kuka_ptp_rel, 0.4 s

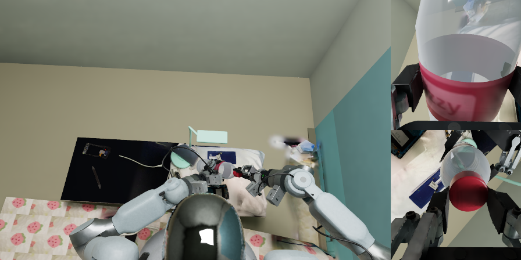R joints -53 13 7 126 -26 22 -40, 371 -145 292, 32 59 -74, 32 67 67, 37. L joints 46 -57 23 -114 13 31 21, 409 -95 211, 52 -66 -54, -82 -21 -53, 73. Camera 31 14 1390, 43 3 -90, 6 -100 0

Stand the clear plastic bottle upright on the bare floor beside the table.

R: PTP_REL {A1 -0.58, A2 0.03, A3 0.62, A4 0.16, A5 11.03, A6 -9.80, A7 -3.42}
R: GRIP(0.0)
L: PTP_REL {A1 -0.05, A2 -0.08, A3 0.02, A4 0.03, A5 0.02, A6 0.04, A7 0.04}
L: GRIP(32.1)
